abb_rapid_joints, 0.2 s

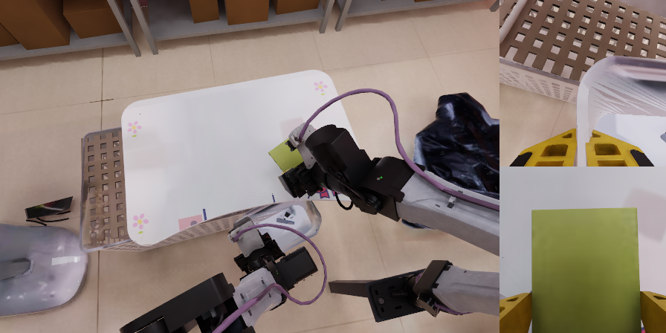R joints 35 84 49 -20 6 7, 310 -116 94, 53 25 -81, 43 -90 0, 73. L joints -74 123 54 -13 -44 -92, 202 21 -62, 69 10 -71, 30 -94 17, 2. Camera 100 45 714, 35 -7 -93, -21 -98 0
T_ROB_R: MoveAbsJ [34.6,83.7,49.1,-20.0,5.7,7.3], vmax, fine, tool0;
T_ROB_R: g_MoveTo 73.4;
T_ROB_L: MoveAbsJ [-73.8,122.7,53.7,-12.8,-44.0,-92.5], vmax, fine, tool0;
T_ROB_L: g_MoveTo 2.4;

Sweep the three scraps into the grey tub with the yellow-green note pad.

T_ROB_R: MoveAbsJ [34.3,83.2,48.9,-19.7,5.4,7.3], vmax, fine, tool0;
T_ROB_R: g_MoveTo 32.2;
T_ROB_L: g_MoveTo 0.0;
